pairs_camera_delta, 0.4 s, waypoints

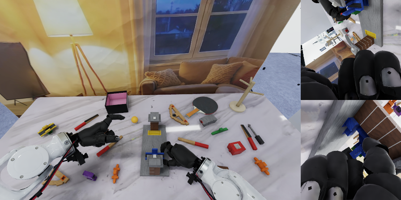R 56 241 556, -86 41 30, 5 65 -76, 26, tips -57 -111 191, -44 -147 200, -50 -116 104, -25 -109 113, -14 -106 107. L -119 134 484, 97 20 11, -2 -43 90, 95, tips -61 82 210, -48 201 215, -23 116 122, -2 109 119, 11 106 111. Camera 619, -2 -72 -69

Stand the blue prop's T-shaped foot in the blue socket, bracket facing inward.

R: position x=+0 y=+4 z=+5 rotation rx=+0.2 ry=-0.1 rz=+0.1 grip=-26 thumb thumb_x=-1 thumb_y=+0 thumb_z=+0 index index_x=+0 index_y=+0 index_z=+0 | L: position x=+0 y=+0 z=+0 rotation rx=+0.1 ry=+0.0 rz=+0.0
